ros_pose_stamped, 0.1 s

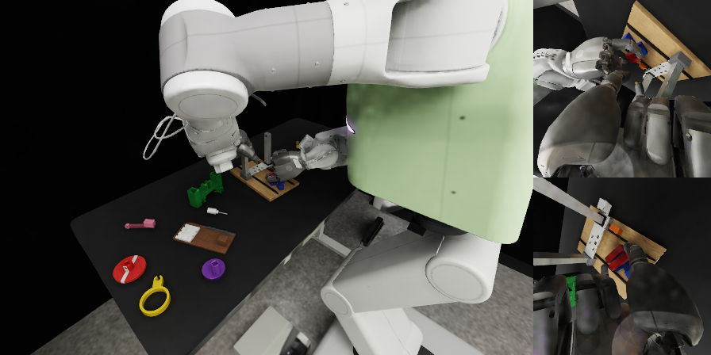R 395 6 61, 75 -42 -51, -48 -88 1, 55, tips -53 -65 200, -50 -131 201, -24 -79 96, -4 -83 91, 16 -88 80. L 422 93 142, -23 -48 -85, 90 -45 1, 21, tips -42 79 195, -42 107 195, -25 76 99, -5 79 94, 14 82 85. Camera -67 610 564, 53 -62 -57, -76 -65 0
right_pose: {position: {x: 0.3945, y: 0.0062, z: 0.0613}, orientation: {x: 0.842, y: -0.210, z: 0.480, w: 0.128}}
right_gripper: {position: 0.0547}
right_thumb: {thumb_x: -0.0527, thumb_y: -0.0649, thumb_z: 0.1998}
right_index: {index_x: -0.0503, index_y: -0.1310, index_z: 0.2007}
right_middle: {middle_x: -0.0239, middle_y: -0.0786, middle_z: 0.0961}
right_ring: {ring_x: -0.0043, ring_y: -0.0827, ring_z: 0.0908}
right_little: {little_x: 0.0163, little_y: -0.0883, little_z: 0.0796}
left_pose: {position: {x: 0.4220, y: 0.0932, z: 0.1423}, orientation: {x: 0.818, y: 0.505, z: -0.233, w: 0.148}}
left_gripper: {position: 0.0206}
left_thumb: {thumb_x: -0.0424, thumb_y: 0.0792, thumb_z: 0.1951}
left_index: {index_x: -0.0420, index_y: 0.1071, index_z: 0.1947}
left_middle: {middle_x: -0.0248, middle_y: 0.0763, middle_z: 0.0994}
left_ring: {ring_x: -0.0047, ring_y: 0.0787, ring_z: 0.0942}
left_little: {little_x: 0.0141, little_y: 0.0822, little_z: 0.0845}

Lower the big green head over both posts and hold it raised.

right_pose: {position: {x: 0.3909, y: 0.0068, z: 0.0663}, orientation: {x: 0.840, y: -0.211, z: 0.483, w: 0.128}}
right_gripper: {position: 0.0578}
right_thumb: {thumb_x: -0.0526, thumb_y: -0.0650, thumb_z: 0.1998}
right_index: {index_x: -0.0503, index_y: -0.1308, index_z: 0.2007}
left_pose: {position: {x: 0.4221, y: 0.0933, z: 0.1423}, orientation: {x: 0.818, y: 0.505, z: -0.233, w: 0.148}}
left_gripper: {position: 0.0230}
left_thumb: {thumb_x: -0.0423, thumb_y: 0.0794, thumb_z: 0.1951}
left_index: {index_x: -0.0418, index_y: 0.1066, index_z: 0.1945}
left_ring: {ring_x: -0.0048, ring_y: 0.0788, ring_z: 0.0941}
